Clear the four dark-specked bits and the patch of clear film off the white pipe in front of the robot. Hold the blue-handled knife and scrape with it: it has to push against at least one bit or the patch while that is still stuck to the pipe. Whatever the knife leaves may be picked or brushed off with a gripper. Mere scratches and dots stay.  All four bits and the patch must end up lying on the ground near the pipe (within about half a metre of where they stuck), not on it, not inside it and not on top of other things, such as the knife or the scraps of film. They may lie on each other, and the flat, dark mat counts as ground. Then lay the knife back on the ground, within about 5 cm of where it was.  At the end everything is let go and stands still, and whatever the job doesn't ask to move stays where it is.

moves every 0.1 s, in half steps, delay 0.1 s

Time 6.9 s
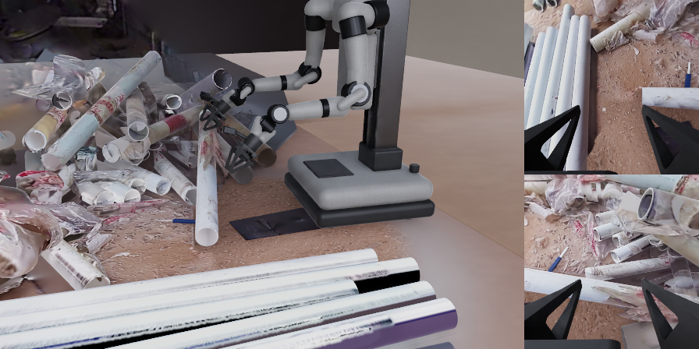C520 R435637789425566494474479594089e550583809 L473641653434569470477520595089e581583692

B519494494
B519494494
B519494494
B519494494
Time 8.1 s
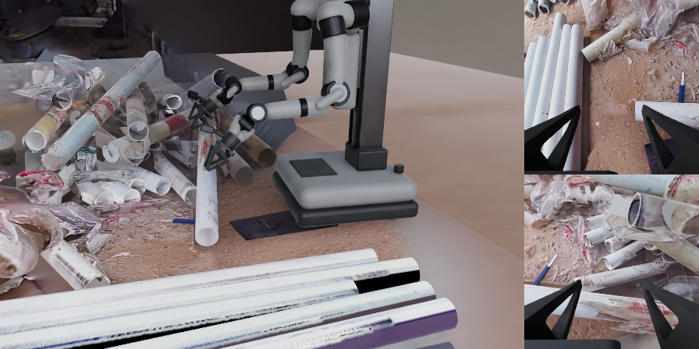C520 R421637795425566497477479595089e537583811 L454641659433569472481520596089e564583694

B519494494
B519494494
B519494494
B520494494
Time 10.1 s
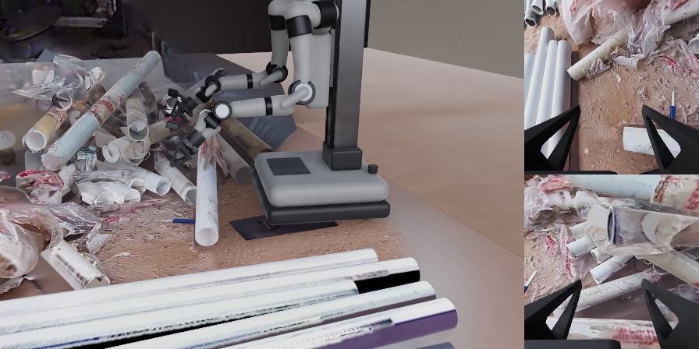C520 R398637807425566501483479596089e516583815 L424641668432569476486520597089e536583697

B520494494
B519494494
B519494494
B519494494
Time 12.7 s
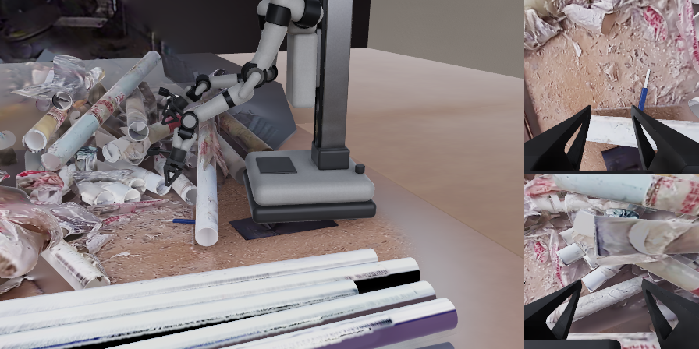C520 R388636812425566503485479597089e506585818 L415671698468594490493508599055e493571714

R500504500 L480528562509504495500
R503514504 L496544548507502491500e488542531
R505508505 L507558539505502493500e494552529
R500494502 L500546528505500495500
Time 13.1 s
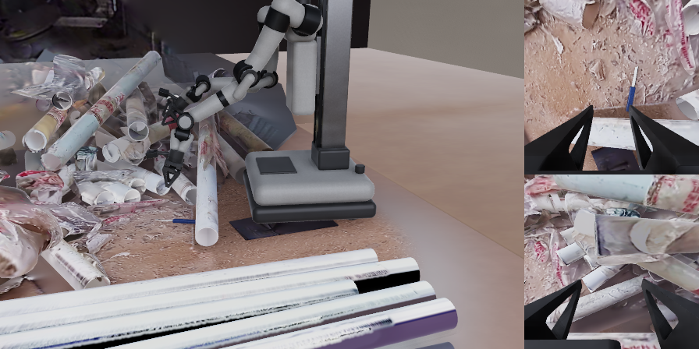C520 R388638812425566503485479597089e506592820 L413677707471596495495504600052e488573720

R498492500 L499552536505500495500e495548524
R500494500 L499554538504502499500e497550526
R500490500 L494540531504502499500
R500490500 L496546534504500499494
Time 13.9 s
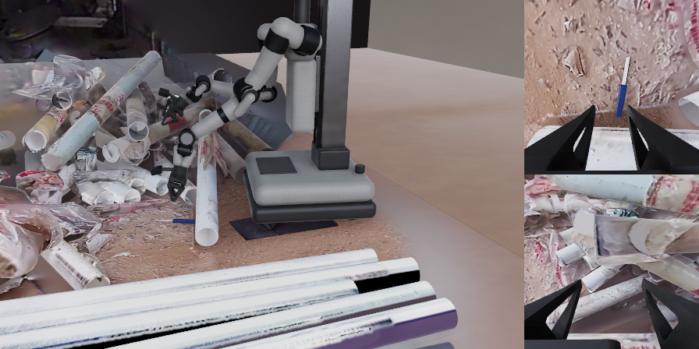C520 R388638812425566503485479597089e505608822 L416697718475597499495500600046e487591725

R502494500 L501560524
R500490500 L497548520499500504500
R502490498 L496530512
R502488498 L496524512
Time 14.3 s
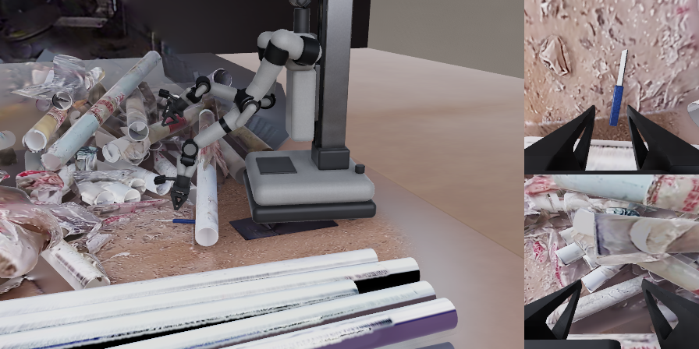C520 R388639813425566503485479597089e503614823 L417706721474597499495499600046e488599727

R502486500 L494518511
R498488500 L494518511499500504500
L495516509
L499516508
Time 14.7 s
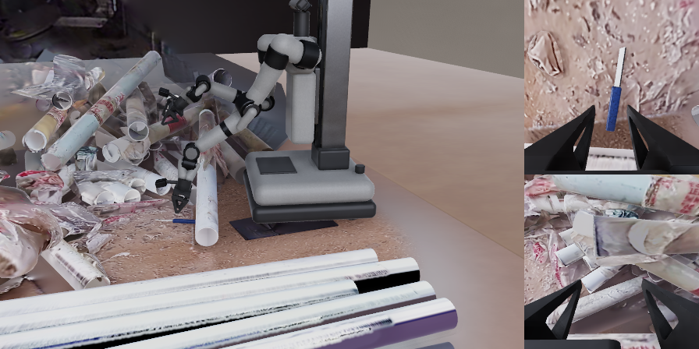C520 R388638813425566503486479597089e503617824 L417709722473596499495499600046e489602727

R500496498 L495514509
L497514510
L497512508499502504500
L495506505
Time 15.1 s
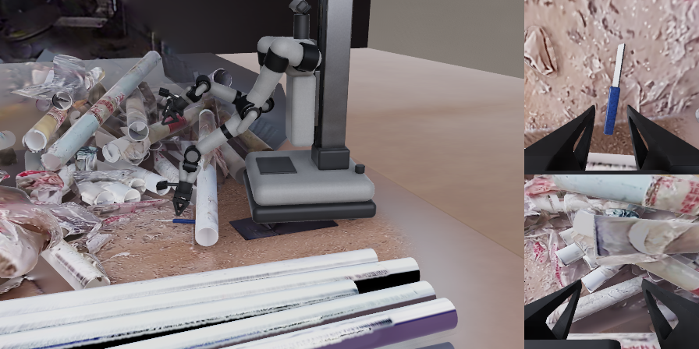C520 R388638813425566503486479597089e502618824 L417712724472596499495499600046e489605728

L496502503
L494500501
L494498501
L494498503
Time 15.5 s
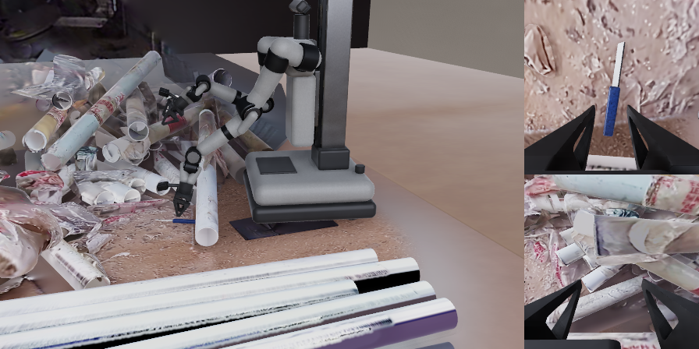C520 R388637813425566503485479597089e502618824 L417713724472596499496500600046e489605728

L494498503
L496500503
L498500504
hold
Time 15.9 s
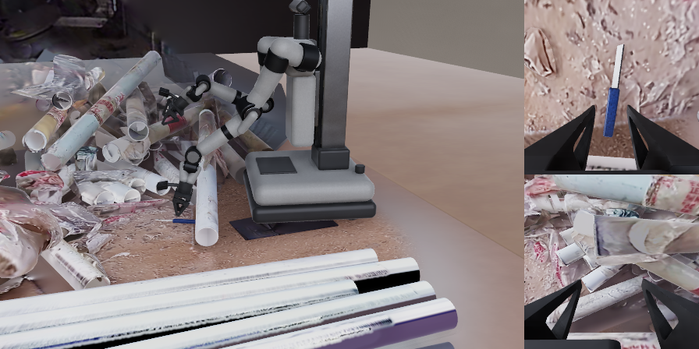C520 R388637813425566503485479597089e502618824 L417712724471596499496500600046e489605728

hold
hold
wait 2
L500518500
L500530502
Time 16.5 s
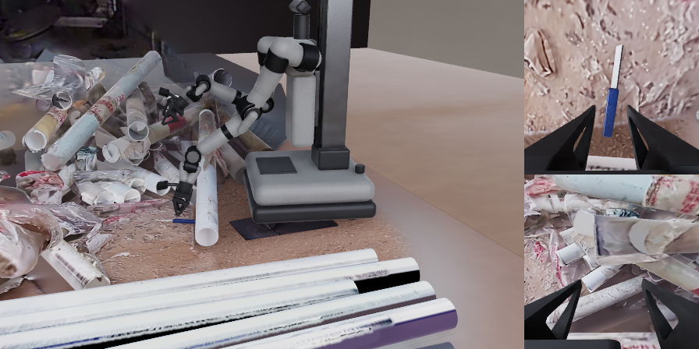C520 R388637813425566503485479597089e502619824 L417713724471596499496500600046e489606728

L500528502
R502508500 L496524501500498502500
L492522501
L492520501
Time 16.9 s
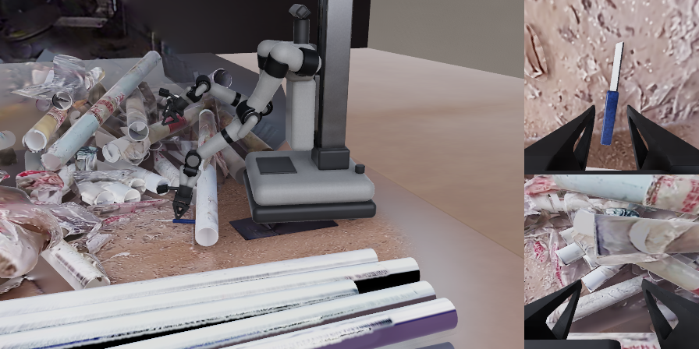C520 R389638813425566503485479597089e501622824 L416717725471596499496499600046e489610728

R498496500 L496514499
L494512499
R500496500 L492512499
R498494500 L494510497
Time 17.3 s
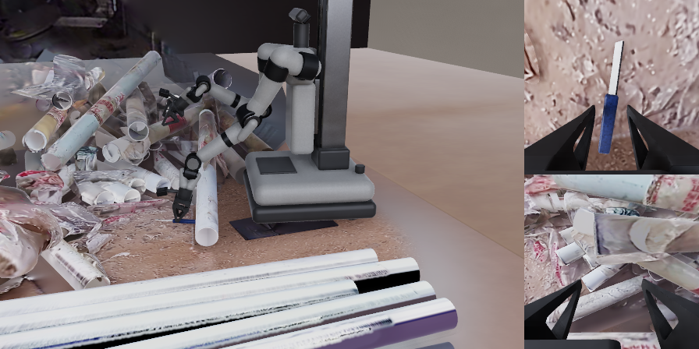C520 R388638813425566503485479597089e499625824 L415720725470595499496499600046e489613729

L496510498
L496508498500500502500
R500496500 L496508498500500502491
R500496500 L498506498500500502491
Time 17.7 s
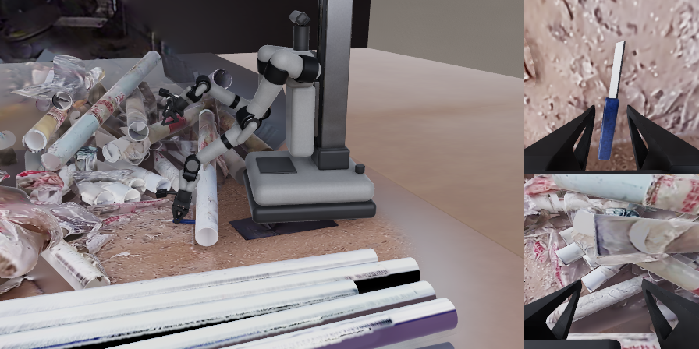C520 R388638813425566503485479597089e499626825 L415721725470595499495499600044e489615729

L498504498500500500460
L500504498500500500463
L502506498500500500478
L502504498500500500482
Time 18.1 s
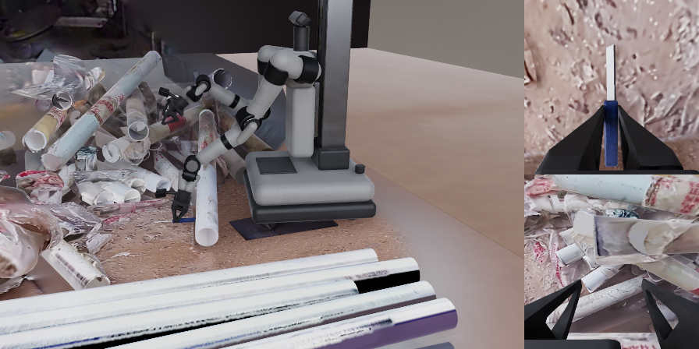C520 R388637813425566503485479597089e498627825 L414721725469595499496499600019e489616729

L502504498500500500482
L502504498500498500482
L502502498
L502502500
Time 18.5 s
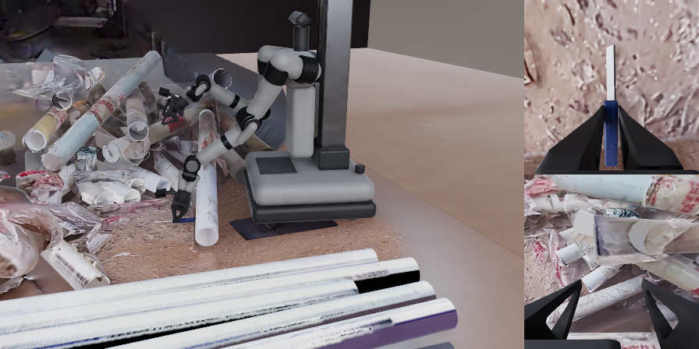C520 R388637813425566503485479597089e498627825 L414721725469595499495499600019e489616729

hold
L504504501e495496495
L504502502e493494493
hold
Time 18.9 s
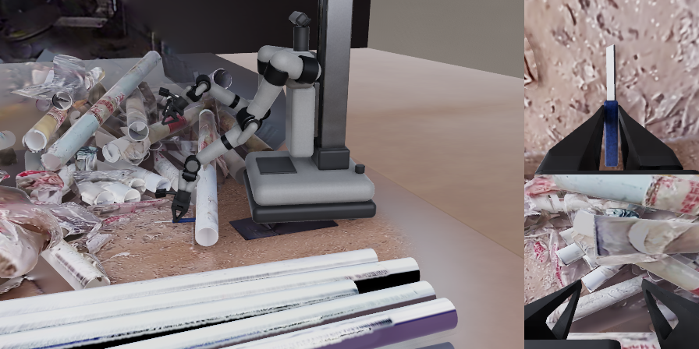C520 R388637813425566503485479597089e498627825 L414721725469595499495499600019e489616729

L499500496
L502502496
L502502498
L501502496
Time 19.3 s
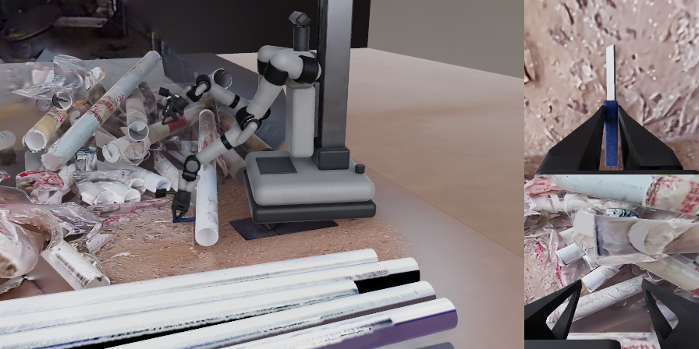C520 R388637813425566503485479597089e498627825 L414721725469595499494499600019e489616729

L501500496
L501500496
L501500496
hold
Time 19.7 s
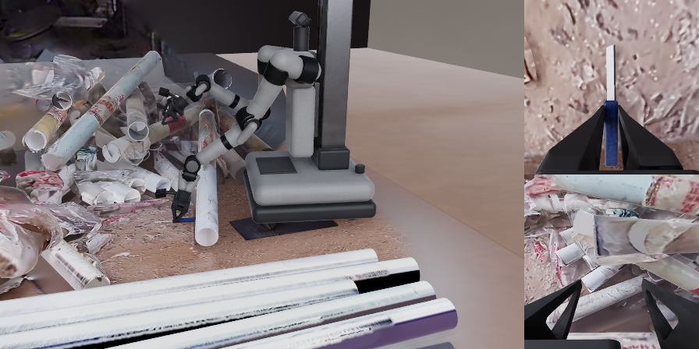C520 R388637813425566503485479597089e498627825 L414721724469595499494499600019e489616728

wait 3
L498496502
L496490501499500504490
L494484501499500506490
L492474503501500506490
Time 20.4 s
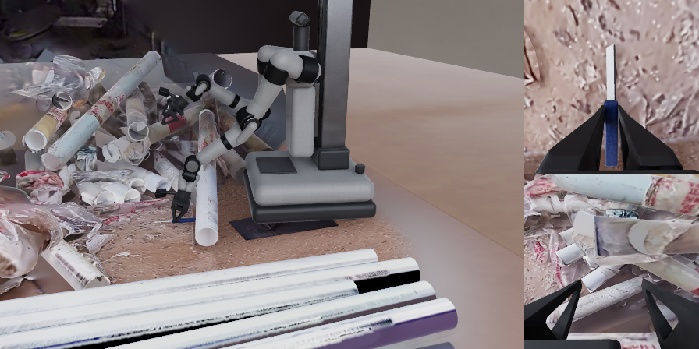C520 R388636813424565503485479597089e499626825 L414720724467594498494500600019e489614728

R502504500 L485462504
R502504498 L477454505
L477448487501504504490
L481446504505508507490
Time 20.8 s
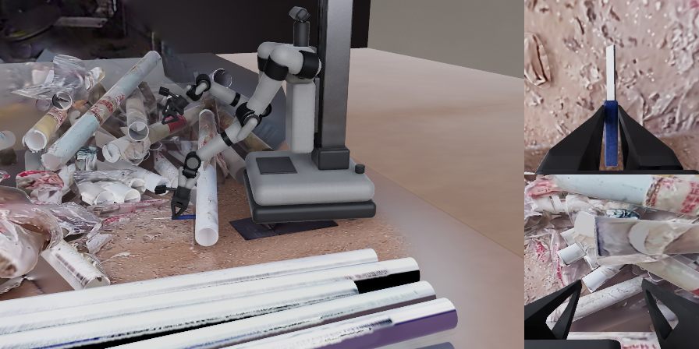C520 R388636813425566502485479597089e500623824 L411713723466594498496501600019e492614728

R500506500 L494440503511510507490
R500506500 L512440504516516500490e556542469
L504424486516518502490e543528445
L505420480509514507490
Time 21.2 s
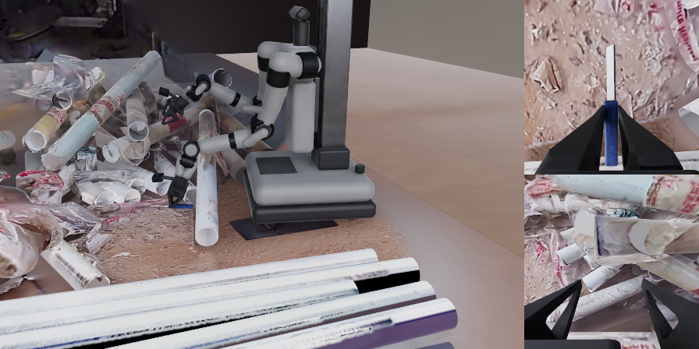C520 R388637813425566503485479597089e500623824 L410700723464593510507492599019e504624726

L523434493507510509490
L549470512510508503490
L559490508506506499490
L541504507
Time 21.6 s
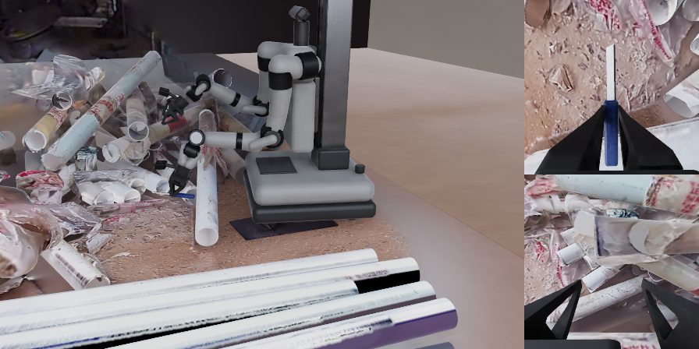C520 R388637813425566503485479597089e500623824 L417691721461591514512490599019e513629720

L523514513
L510514513
L505510511504502501490
L501508508506502501490
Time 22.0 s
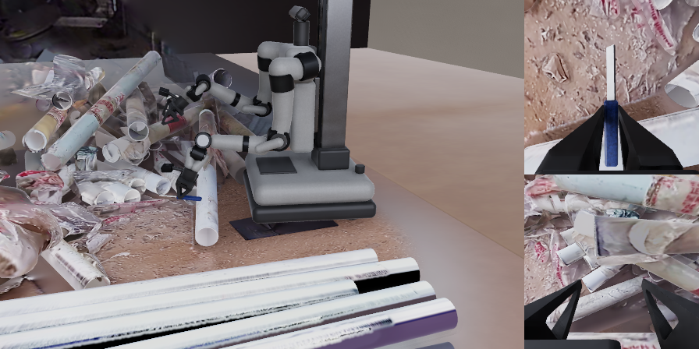C520 R388637813425566503485479597089e500623824 L420694722461591515513489599019e517631720

L499512508508500499490
L502520512510500497490
L506524515513500496490
L510528513513500496490
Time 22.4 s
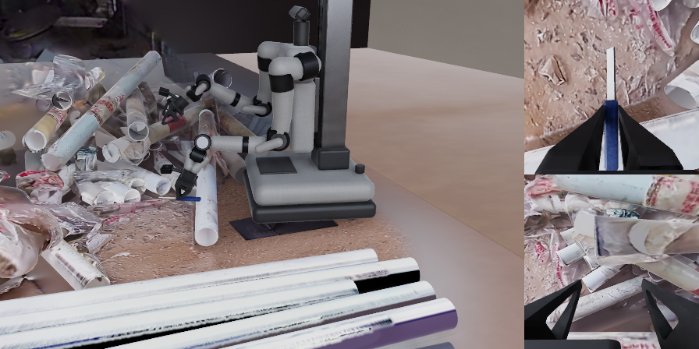C520 R388637813425566503485479597089e500623824 L419696722461590518514487598019e517631719

L512532516513498496490
L516534516513498494490
L518532514513498494490
L518530514513498494490
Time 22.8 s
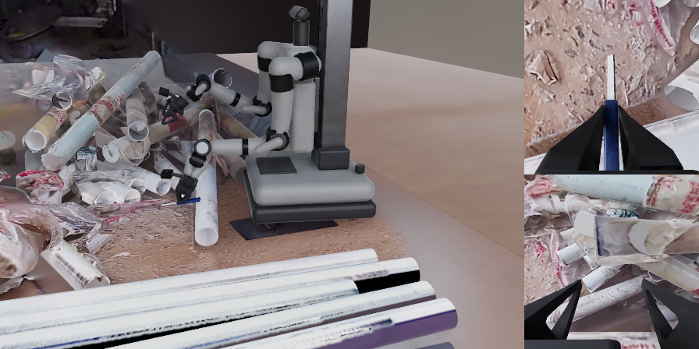C520 R388637813425566503485479597089e500623824 L419700723461589522513481597019e516631720

L520528515511498493490
L520526515509498493490
L518522514509498493490
L513496508510498487490
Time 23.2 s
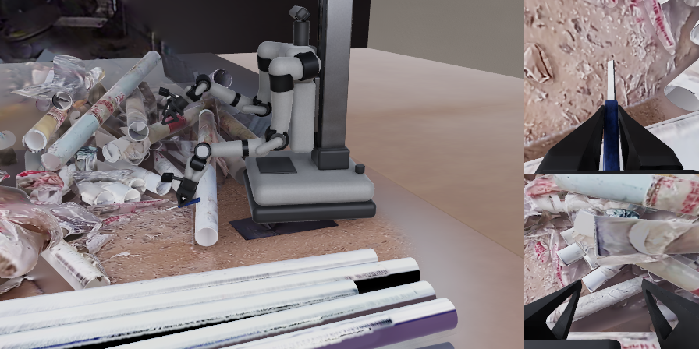C520 R388637813425566503485479597089e500623824 L420703723462589526511477597019e515630719

L504468501512498483490
L528438489518494488490
L549418476521488497490
L566436474520486499490
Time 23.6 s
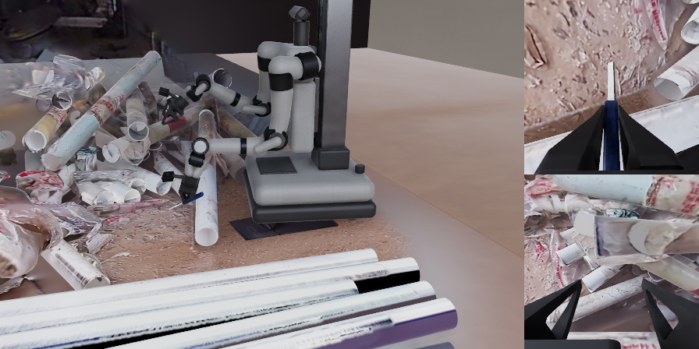C520 R388637813425566503485479597089e500623824 L427693721469589534505466594019e518631717

L569470483519488496490
L554478491517492496490
L537474495512494498490
L515476496508496501490
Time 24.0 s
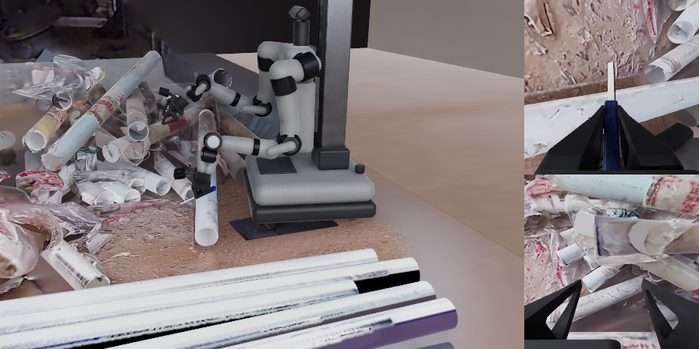C520 R388637813425566503485479597089e500623824 L439689718470587540497457590019e527634714

L512482500508496503490
L518486500508496501490
L520488499508496499490
L514486498508496501490
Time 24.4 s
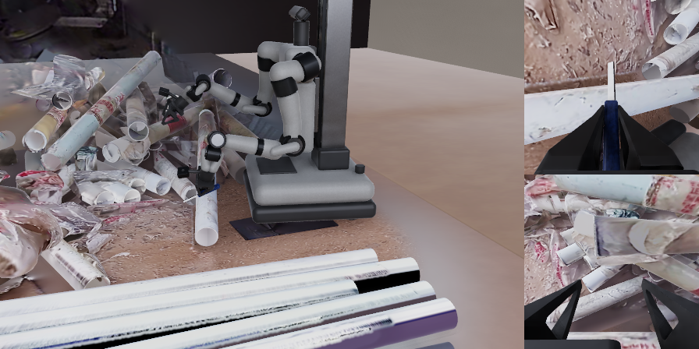C520 R388637813425566503485479597089e500623824 L442687717469585543495453588019e531635713

L510486497506496501490
L513488496
L513490496504498501490
L513490494504498501490
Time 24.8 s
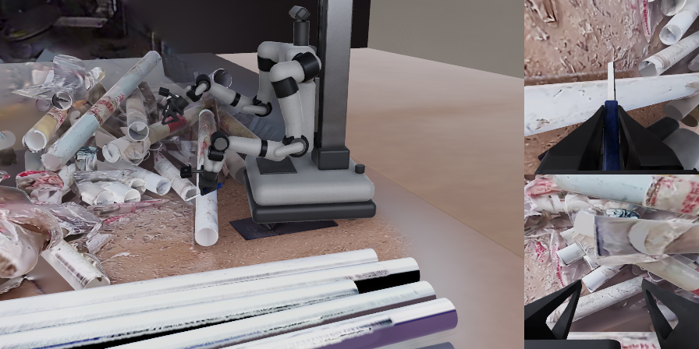C520 R388637813425566503485479597089e500623824 L445686716468584545493451587019e533635711

L506490499
L500492500
L498492502
L498492502
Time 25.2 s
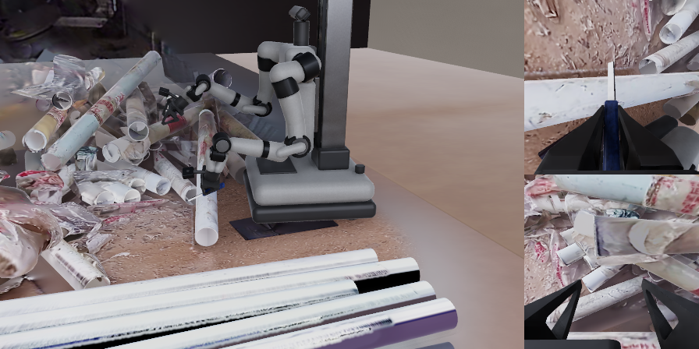C520 R388637813425566503485479597089e500623824 L446686716468583545492450586019e535635709

L496492501
L496490501
L496492501
L498494504
L500496502
hold
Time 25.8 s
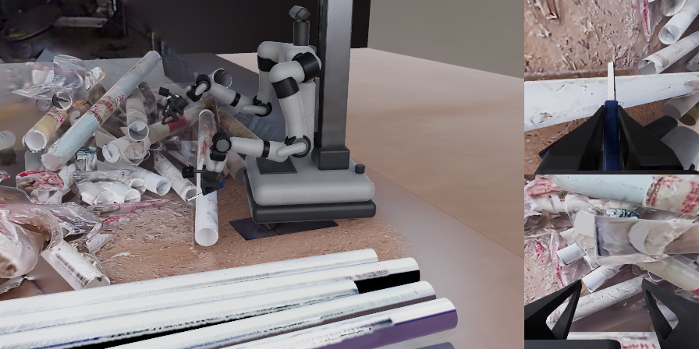C520 R388637813425566503485479597089e500623824 L446685715468583545492450586019e535635709

hold
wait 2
L507512507509498489490
L515526512517498476490
L519532496509502475490
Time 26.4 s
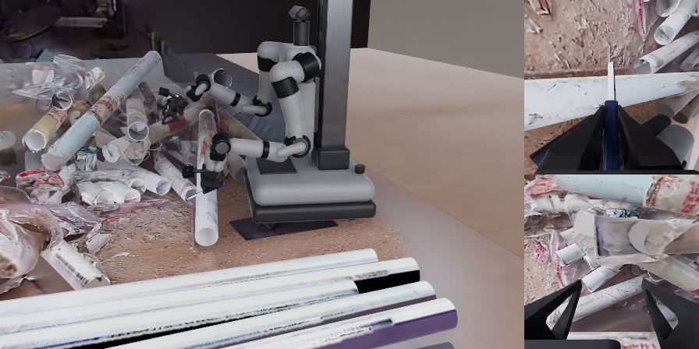C520 R388637813425566503485479597089e500623824 L447687719474581552488444582019e533634707

L512518485500506484490
L504506484500510486490
L502506482500512482490
L503504476500512482490
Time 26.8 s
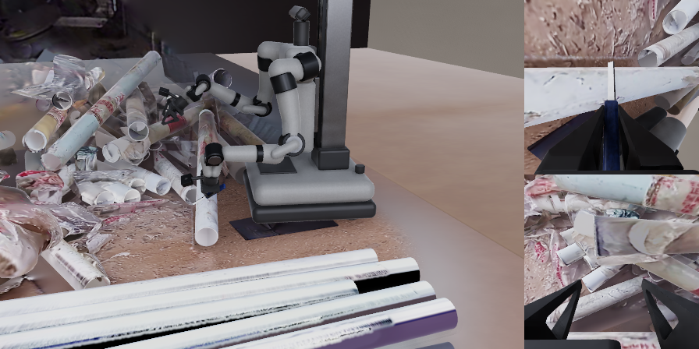C520 R388637813425566503485479597089e500623824 L448689716485582555486443581019e527629698

L506506471498512482490
L505508462498508484490
L506510456498504488490
L506512452497502490490
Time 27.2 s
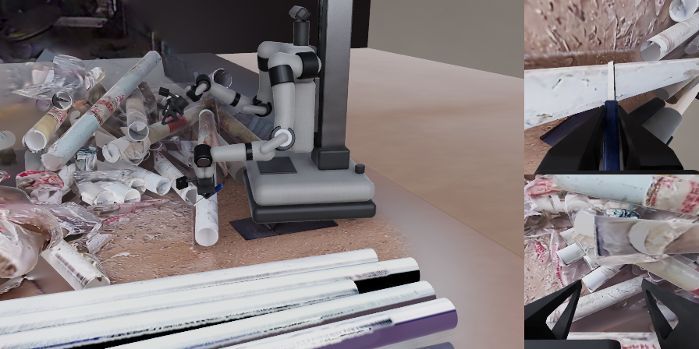C520 R388637813425566503485479597089e500623824 L448689713497581558486442580019e518621689

L506512452495504489490e467440447
L508512451494504487490e460432448
L507508444496502487490
L507508444495502489490
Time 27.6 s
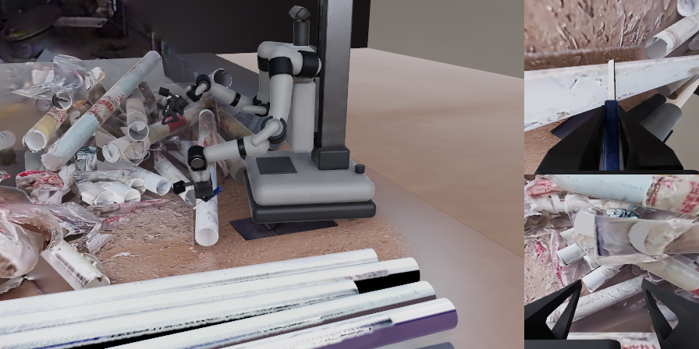C520 R388637813425566503485479597089e500623824 L448690707504581559485442580019e511611681

L505508446495502489490
L505510448495502491490
L505508448495502491490
L505506458497502494490e457450505
